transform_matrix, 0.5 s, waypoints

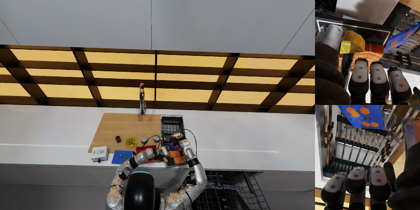R 391 -183 117, -4 16 -99, -99 -17 1, 51, tips -10 -64 143, -9 -129 145, 3 -82 91, 19 -84 92, 32 -91 84. L 274 -114 92, -23 -12 -97, 51 -86 -1, 19, tips -2 86 137, -1 120 139, 6 89 85, 19 95 84, 32 100 78. Camera -66 -42 963, 71 -1 -71, 1 -100 3
right matrix: 0.167 -0.985 -0.041 0.391 -0.971 -0.172 0.165 -0.183 -0.169 0.012 -0.985 0.117; gripper: 0.051; thumb: -0.010 -0.064 0.143; index: -0.009 -0.129 0.145; middle: 0.003 -0.082 0.091; ring: 0.019 -0.084 0.092; little: 0.032 -0.091 0.084
left matrix: 0.827 0.512 -0.230 0.274 0.497 -0.859 -0.124 -0.114 -0.261 -0.012 -0.965 0.092; gripper: 0.019; thumb: -0.002 0.086 0.137; index: -0.001 0.120 0.139; middle: 0.006 0.089 0.085; ring: 0.019 0.095 0.084; little: 0.032 0.100 0.078

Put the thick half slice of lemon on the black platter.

right matrix: 0.165 -0.985 -0.041 0.392 -0.971 -0.170 0.166 -0.183 -0.170 0.012 -0.985 0.117; gripper: 0.054; thumb: -0.009 -0.064 0.143; index: -0.009 -0.128 0.145; little: 0.032 -0.091 0.085
left matrix: 0.854 0.464 -0.236 0.269 0.450 -0.886 -0.112 -0.132 -0.261 -0.011 -0.965 0.081; gripper: 0.002
